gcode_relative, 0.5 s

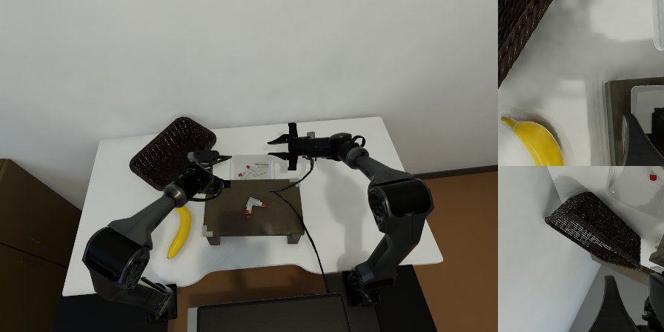R 399 -76 197, 37 79 -50, -86 8 -50, 29. L 313 132 127, 34 -5 -94, -12 -99 1, 14. Camera -108 25 924, 52 -2 -85, -7 -100 -2

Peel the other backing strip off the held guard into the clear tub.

T1 G91 G1 X0.0 Y0.0 Z0.0 A0.0 B0.0 C0.0 S30.4
T2 G91 G1 X4.4 Y5.0 Z-4.6 A0.3 B0.7 C1.4 S0.0
